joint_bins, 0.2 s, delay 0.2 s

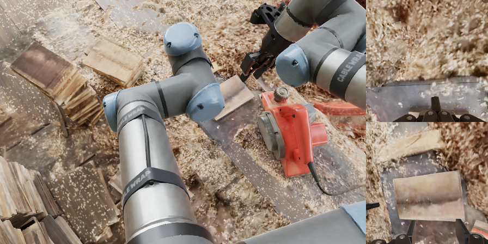R joints -59 -120 -86 -62 113 11, 595 55 107, -16 36 -92, 31 -87 -39, 52. L joints -78 -106 -111 -60 82 -105, 528 209 51, -7 -15 -99, 89 44 -13, 0. Camera 194 281 811, 37 -3 -93, -9 -100 0

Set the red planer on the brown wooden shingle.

130 130 129 126 124 132 152 129 128 128 127 127 130 0
